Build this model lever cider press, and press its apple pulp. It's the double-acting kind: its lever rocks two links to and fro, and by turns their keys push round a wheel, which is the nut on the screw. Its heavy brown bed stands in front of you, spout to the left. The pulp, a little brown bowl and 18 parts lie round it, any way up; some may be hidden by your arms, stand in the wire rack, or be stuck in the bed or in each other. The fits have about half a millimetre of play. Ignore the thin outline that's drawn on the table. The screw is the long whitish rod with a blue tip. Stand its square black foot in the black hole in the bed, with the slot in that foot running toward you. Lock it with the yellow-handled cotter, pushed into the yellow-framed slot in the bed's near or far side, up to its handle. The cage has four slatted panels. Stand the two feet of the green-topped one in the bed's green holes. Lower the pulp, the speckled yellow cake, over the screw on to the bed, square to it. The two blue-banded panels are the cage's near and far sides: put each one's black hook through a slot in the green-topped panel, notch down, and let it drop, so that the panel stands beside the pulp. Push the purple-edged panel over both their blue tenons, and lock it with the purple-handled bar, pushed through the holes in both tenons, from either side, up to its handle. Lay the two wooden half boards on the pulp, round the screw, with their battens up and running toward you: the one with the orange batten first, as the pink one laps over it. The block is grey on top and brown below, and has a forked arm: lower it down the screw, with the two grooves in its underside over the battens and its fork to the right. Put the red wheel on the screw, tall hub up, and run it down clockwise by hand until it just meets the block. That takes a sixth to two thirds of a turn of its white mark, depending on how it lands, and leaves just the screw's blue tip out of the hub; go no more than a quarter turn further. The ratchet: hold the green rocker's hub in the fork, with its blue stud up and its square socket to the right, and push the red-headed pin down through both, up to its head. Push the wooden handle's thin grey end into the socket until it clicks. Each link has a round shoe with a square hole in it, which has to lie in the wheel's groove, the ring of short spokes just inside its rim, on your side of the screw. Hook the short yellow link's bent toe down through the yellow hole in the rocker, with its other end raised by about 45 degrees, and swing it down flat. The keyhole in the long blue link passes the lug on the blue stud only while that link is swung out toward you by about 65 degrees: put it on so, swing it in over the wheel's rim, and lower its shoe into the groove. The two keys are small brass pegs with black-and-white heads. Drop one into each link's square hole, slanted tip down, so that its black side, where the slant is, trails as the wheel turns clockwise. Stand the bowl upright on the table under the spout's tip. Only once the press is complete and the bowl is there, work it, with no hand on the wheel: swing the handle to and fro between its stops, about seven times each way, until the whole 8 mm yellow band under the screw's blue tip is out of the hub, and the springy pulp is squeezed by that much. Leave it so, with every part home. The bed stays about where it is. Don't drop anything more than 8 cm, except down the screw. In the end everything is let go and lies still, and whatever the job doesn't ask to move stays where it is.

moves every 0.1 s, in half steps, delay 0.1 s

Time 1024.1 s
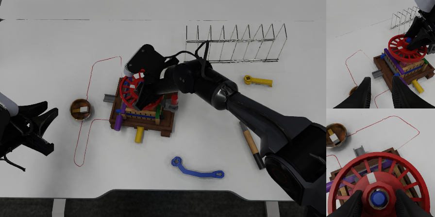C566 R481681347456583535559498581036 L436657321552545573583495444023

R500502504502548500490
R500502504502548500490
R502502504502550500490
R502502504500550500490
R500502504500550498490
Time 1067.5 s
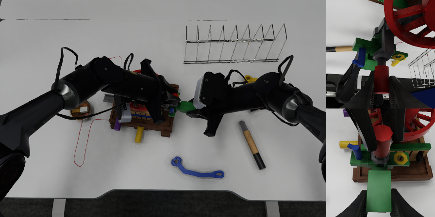C566 R513687332437576518522495597024 L511673336568571516476502597016

L500522498
L500524498
L500522498
L500522498
L500522498
L500524498
L500524498
L500522498
R502500502500500500514 L500522498500500504514
R504502504500502498514 L500524498500500504510
R502502504500502498512 L500506498500500504507
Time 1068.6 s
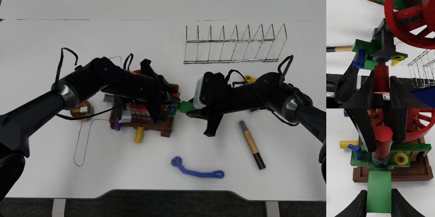C566 R512686331436575517520495598035 L510675337567572517475501597026

R508504510 L502476492
R513504513500506498500 L504452492
R515504513500508498500 L504436494
R515504513500508498500 L504446510
R513506511500506498500 L501464526500504494500
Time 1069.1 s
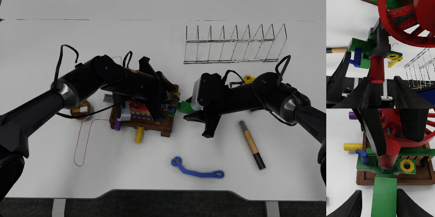C566 R512686331436575517519494598037 L510671338566573518474500596026

R512506509 L499486522
R510504508 L496506510
R508504506 L500512500
R504504504 L502512498
L500516494
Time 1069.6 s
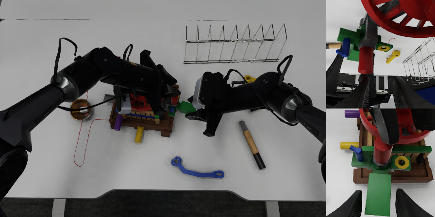C566 R513686332437575518521494598037 L511671340568571517475501597026

L498518492496502502500
L496520494
L494526492494502504500
L492524494494502504500
L494522494494502504500
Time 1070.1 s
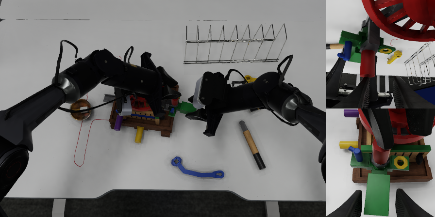C566 R513686332437575519521494598037 L511671340569571516475501597026

L494514494496502504500
L496506494
L496500496
L496500496
L496496498500502502500
L498490498
L498486498
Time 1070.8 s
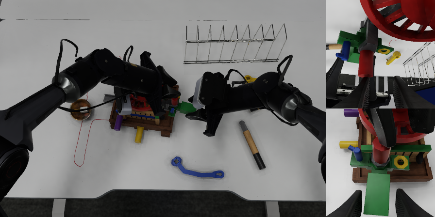C566 R513687332437576518521494598037 L511671340568572517475501597026

L498482498500502498500
L498482498
L498484498
L500484496
L500484496
L500484496
L500484496
L500486496
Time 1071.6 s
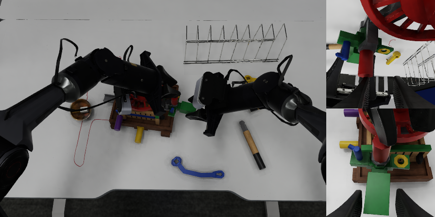C566 R513687332437576518521494598037 L511671340568572517475501597026

L500488498
L500494500
hold
hold
hold
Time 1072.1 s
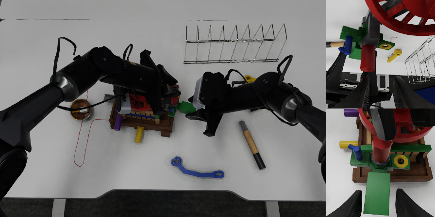C566 R513687332437576518521494598037 L511669340568571516476501597026

R514486495 L486480499
R526474495 L470458495
R534466490500502500500 L448452496510504504500
R533458486 L432456499520506507500
R525462485498500500500 L436470501522508507500
R531472485492508494500 L430484499527512511500
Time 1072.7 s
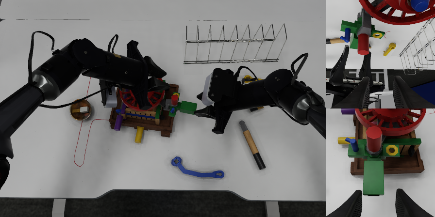C566 R519683333438576520524494597037 L502660340568570521477494597026

R538476488488518491500 L424490497531514513500
R534480492490518490500 L436496495527512511500
R532486497488522491500 L432496493529512513500
R532492497487526489500 L425494489531514515500
R526492499490522490500 L440496491527510513500
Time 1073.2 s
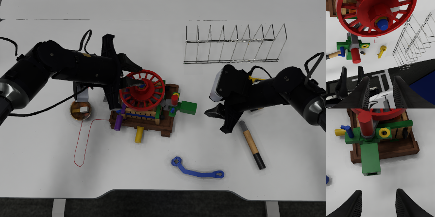C566 R527681331448583520537501593037 L486656340565569531486471595026

R530494501489526488500 L437496489529512515500
R534498502489530486500 L431496483531512517500
R528496503494524490500 L447500484525512515500
R530502503493526488500 L443500483527512517500
R536506500491530486500 L435502479531514521500
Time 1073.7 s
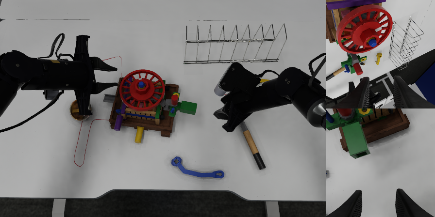C566 R532682331458588520552506585037 L474654337562568539496453588026

R542514496487538485500 L425504471535514524500
R546520490485540485500 L424504467537516526500
R547528484485540485500 L428506465535516528500
R547532482485538485500 L432508465535516530500
R547536480487538483500 L436510461533516531500
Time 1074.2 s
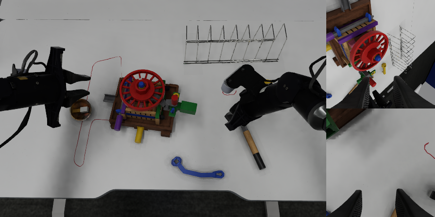C566 R541687330473595519573507568037 L458654331555567550514433573026

R547538478487538483500 L440514459534516533500
R549542474487538483500 L446516458532516535500
R547544470485538481500 L450518458532516535500
R548550466485538481500 L452522458530516537500
R548554464485538479500 L454524458528514537500
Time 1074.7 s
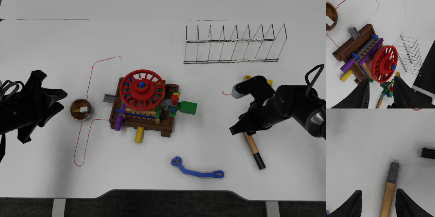C566 R553697324492599512591502541037 L444657322544565562541424550026

R531538475489524486500 L458526458526514539500
R513520487496510492500 L460528460526514539500
R502506498 L475522473517510527500
L481524477513510525500
R496504498 L483522477513508523500
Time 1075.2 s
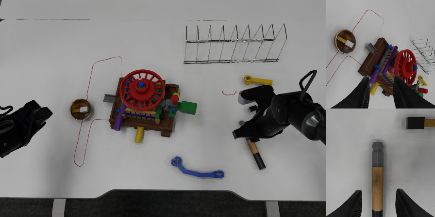C566 R557701321499600508595498530037 L435662315535563569562429533026

R496504498 L481524477513508523500
R498502498 L485518485509506516500
L489516488507504514500
L493516488505504512500
L493518486505504512500
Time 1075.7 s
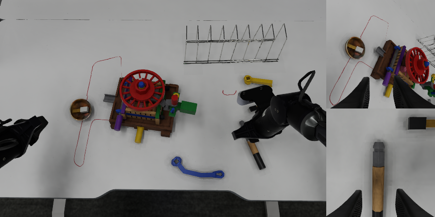C566 R557701321500600508595498531037 L432664312531562572571435526026

L489520488505504514500
L489520488505504514500
L491518488505504514500
L496514492502502510500
L498512496
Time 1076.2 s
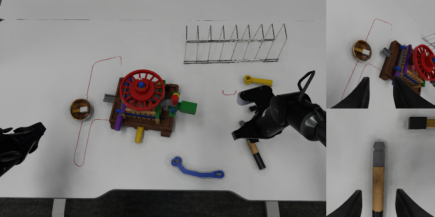C566 R557701321500600508595498531037 L430666310527561575578441520026

L496510498
L496510500
L496510500
L496510500
L496508500
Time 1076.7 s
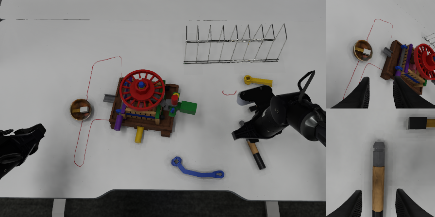C566 R557701321500600508595498531037 L430667309526561575579442520026

L498504500
hold
hold
hold
hold
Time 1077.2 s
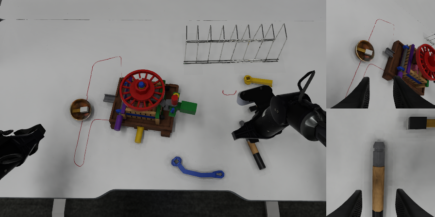C566 R557701321500600508595498531037 L429667309525561575579442521026

R496516504500500500505
R494532506500500502505
R494540508
R496538506
R496532506
R498520504
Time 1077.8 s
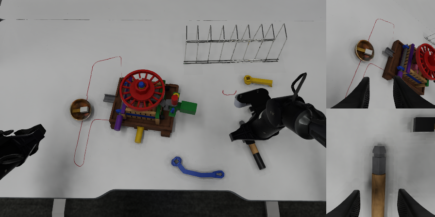C566 R556708322500600508595498532041 L429667309525561575579442520026

R498516502
R498516502
R498520502
R498520502
R498520502
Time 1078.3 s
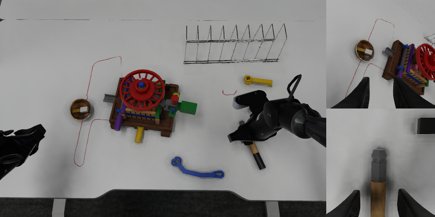C566 R556711323500600508595498532041 L429667309525561575579442520026

R498514500
R498508500
R498504500
hold
hold
